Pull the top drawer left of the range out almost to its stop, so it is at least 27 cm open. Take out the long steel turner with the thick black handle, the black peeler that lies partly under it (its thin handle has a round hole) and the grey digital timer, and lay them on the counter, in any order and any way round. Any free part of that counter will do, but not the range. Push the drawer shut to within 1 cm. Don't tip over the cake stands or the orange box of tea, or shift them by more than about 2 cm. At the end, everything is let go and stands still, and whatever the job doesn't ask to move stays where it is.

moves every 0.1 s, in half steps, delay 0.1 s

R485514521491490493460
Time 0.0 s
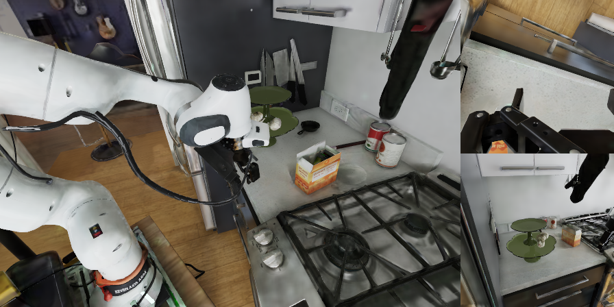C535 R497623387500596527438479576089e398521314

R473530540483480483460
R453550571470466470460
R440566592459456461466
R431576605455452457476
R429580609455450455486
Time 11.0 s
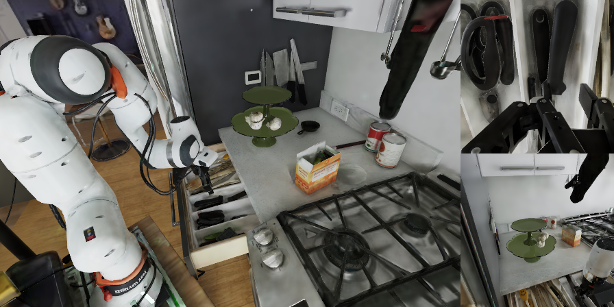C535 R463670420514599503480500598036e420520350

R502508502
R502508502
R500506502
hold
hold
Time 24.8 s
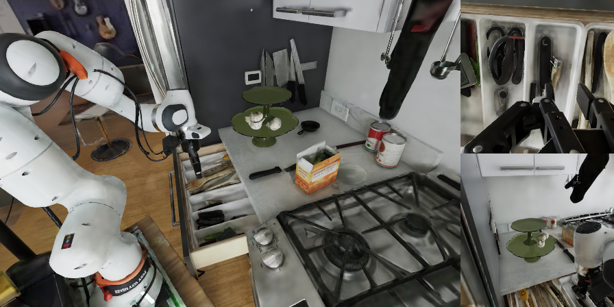C535 R452654422507598480469521593031e402521350

R492628468503504510500
R481614491509504517500
R476604504511506519500
R476592508511504517500
R472580508509504517500
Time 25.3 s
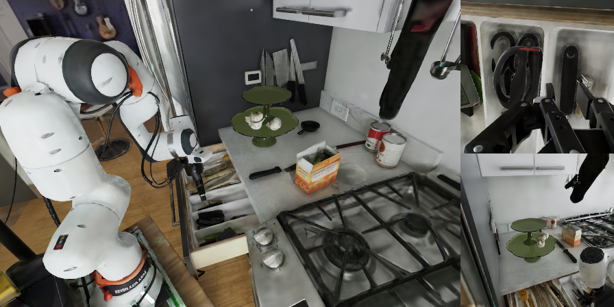C535 R455675412510596476470526592030e427522353

R471554514509504513500
R473532520507502510500
R477516522507502508500
R483508519506500504500
R487508515506500504500
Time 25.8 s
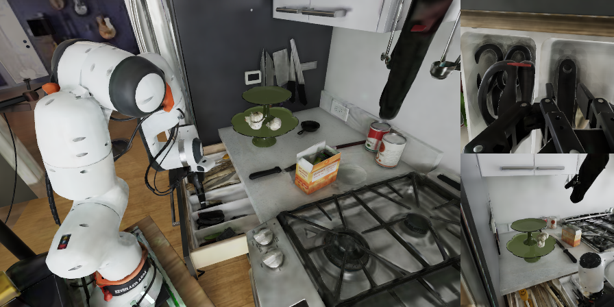C535 R453682412505597477470524593030e442527354

R487508511506500504500
R489508509504500504500
R490508505
R492506501
R496504500
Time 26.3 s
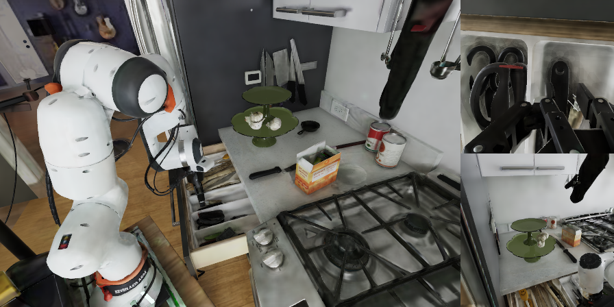C535 R452683414504598479470522593030e443527354

hold
hold
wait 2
R499510492500498502500
R501522484498496506500
R499534484499496508500
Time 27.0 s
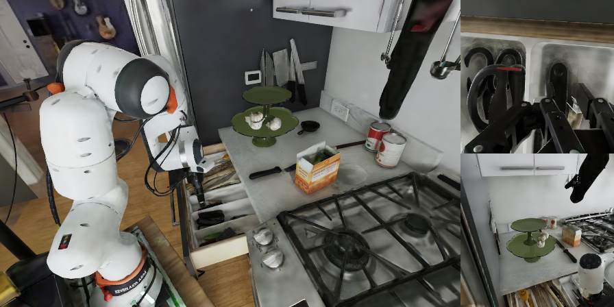C535 R452684413504598479469521593030e444528355

R495542486499496508500
R491542493498498506500
R492538501
R494524506
R499512508
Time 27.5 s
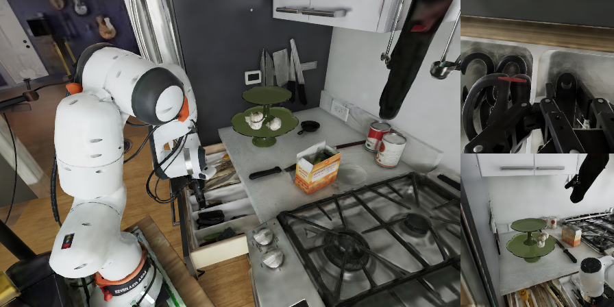C535 R451690410501598478467521592030e450531356

R503504508
R502502506
R502502506500500502469
R502504504500500502469
R502504504500500502473
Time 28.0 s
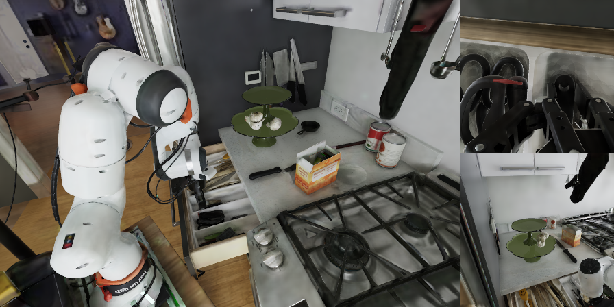C535 R451691411501598478467521592025e451532357

R502502502500500502477
R500502502500500502477
R500502500498500502477
R500474496
R500444494
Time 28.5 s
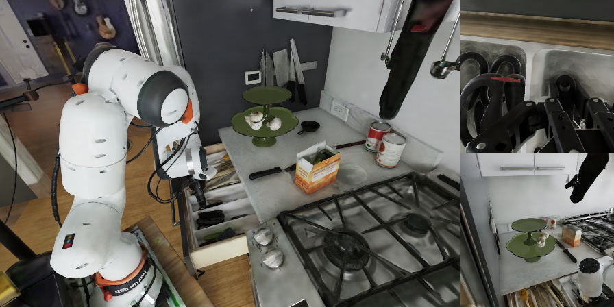C535 R451691412501598479467520592023e451532356

R500390496
R508346493498498496490
R516312477495494488490e099422478
R523296454491492481490e069452468
R520292446490492477490e090484452
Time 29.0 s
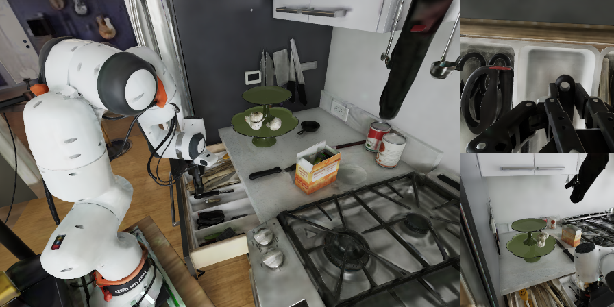C535 R449674417489598481468515594023e434525351

R521276462496492474490e134510429
R533310484504492470490e214524428
R534362492506492470490
R513428481503496480490
R500478474499498492490
